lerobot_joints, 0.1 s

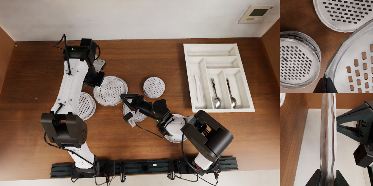R joints 42 106 33 72 -19 -90, 303 98 181, 48 87 -2, 2 1 100, 12. L joints -5 110 107 -86 -2 14, 362 227 194, -1 1 -100, -31 -95 -1, 2. Camera 35 45 931, 36 -3 -93, -3 -100 2
{"right_j1.pos": 42.0, "right_j2.pos": 106.0, "right_j3.pos": 33.3, "right_j4.pos": 71.9, "right_j5.pos": -19.4, "right_j6.pos": -90.5, "right_grip.pos": 13, "left_j1.pos": -5.5, "left_j2.pos": 109.6, "left_j3.pos": 106.9, "left_j4.pos": -86.4, "left_j5.pos": -1.5, "left_j6.pos": 13.8, "left_grip.pos": 2}

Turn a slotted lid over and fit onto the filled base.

{"right_j1.pos": 42.0, "right_j2.pos": 106.1, "right_j3.pos": 33.2, "right_j4.pos": 71.3, "right_j5.pos": -19.3, "right_j6.pos": -90.6, "right_grip.pos": 0, "left_j1.pos": -5.5, "left_j2.pos": 109.4, "left_j3.pos": 106.6, "left_j4.pos": -86.2, "left_j5.pos": -0.2, "left_j6.pos": 14.1, "left_grip.pos": 24}
